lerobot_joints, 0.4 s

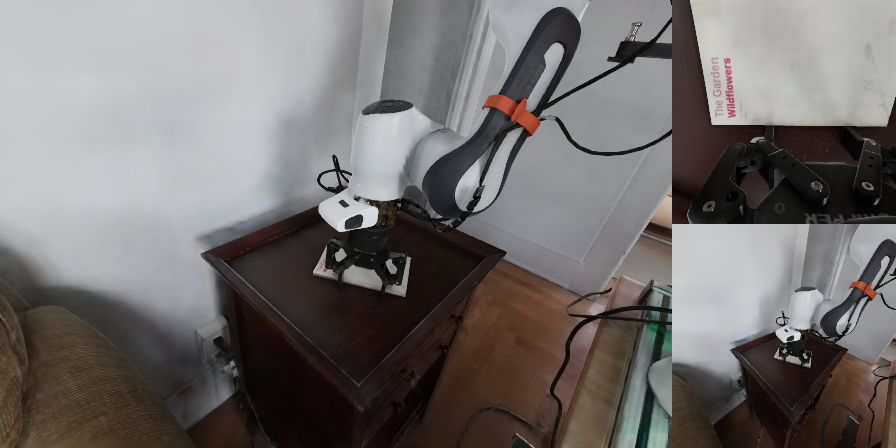R joints -31 43 32 -132 -64 157 -65, 461 85 243, 0 0 -100, -86 -50 0, 79. Camera 181 465 675, 59 -62 -52, -70 -72 7
{"j1.pos": -31.1, "j2.pos": 42.6, "j3.pos": 31.6, "j4.pos": -131.6, "j5.pos": -64.1, "j6.pos": 157.3, "j7.pos": -65.1, "grip.pos": 90}

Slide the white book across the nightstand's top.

{"j1.pos": -33.5, "j2.pos": 41.8, "j3.pos": 31.1, "j4.pos": -132.9, "j5.pos": -65.7, "j6.pos": 158.0, "j7.pos": -71.6, "grip.pos": 89}
